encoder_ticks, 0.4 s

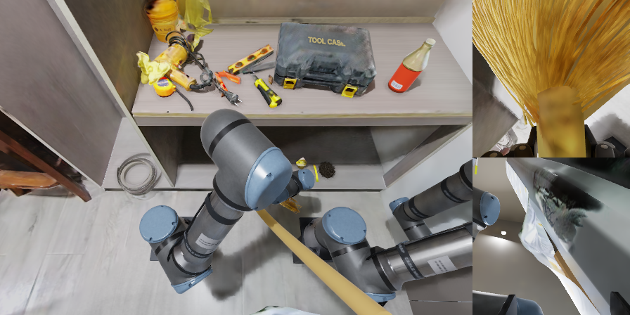R joints -164 -139 -132 -107 78 -18, -170 -362 -294, -46 84 29, -87 -35 -34, 88. L joints -143 -124 -123 -48 122 -5, 242 -19 -425, 20 61 -77, -76 -40 -51, 45. Camera -193 35 622, 50 1 -87, 1 -100 -1
184,471,543,834,2940,1849,88,426,632,650,1501,3436,1990,45

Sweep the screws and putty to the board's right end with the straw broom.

184,471,543,834,2940,1849,88,430,619,662,1503,3438,1994,5
